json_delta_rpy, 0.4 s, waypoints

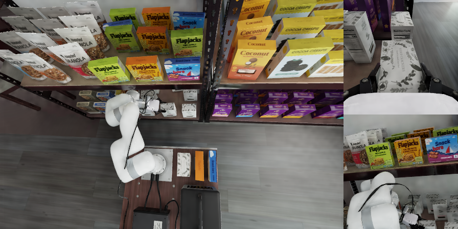R 467 7 160, -3 -91 -40, -100 3 0, 64. Camera 0 -250 1346, 32 16 -93, 5 -99 -15

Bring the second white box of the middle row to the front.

{"arm": {"position": {"x": -0.5, "y": 0.2, "z": -1.1}, "rotation": {"roll": 0.0, "pitch": 0.1, "yaw": 0.0}, "grip": 0.98}}
